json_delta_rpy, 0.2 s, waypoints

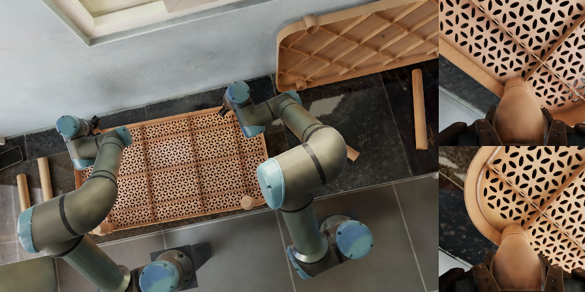R 601 -26 96, 19 15 -97, -61 79 0, 57. L 625 573 100, 19 15 -97, -61 79 0, 56. Camera 140 -49 1546, 20 7 -98, -21 -97 -11

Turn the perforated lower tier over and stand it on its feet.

{"right": {"position": {"x": -0.3, "y": 0.3, "z": 11.7}, "rotation": {"roll": -1.0, "pitch": -0.5, "yaw": 0.1}, "grip": 0.19}, "left": {"position": {"x": -2.5, "y": -0.4, "z": 9.5}, "rotation": {"roll": -0.9, "pitch": -0.3, "yaw": 0.0}, "grip": 0.19}}
